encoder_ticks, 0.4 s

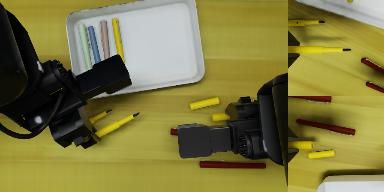R joints -99 -38 132 -132 -70 58 -11, 271 -162 72, 10 2 -99, 99 12 11, 12. L joints -80 42 -106 -109 95 68 -5, 232 115 79, -42 -23 -88, -78 -41 48, 12. Camera 300 2 698, 2 2 -100, 0 -100 -2
918,1616,3550,548,1251,2707,1923,12,1140,2531,844,811,3130,2820,1993,12

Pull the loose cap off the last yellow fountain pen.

954,1602,3565,627,1246,2671,1981,0,1140,2531,843,810,3129,2820,1992,0
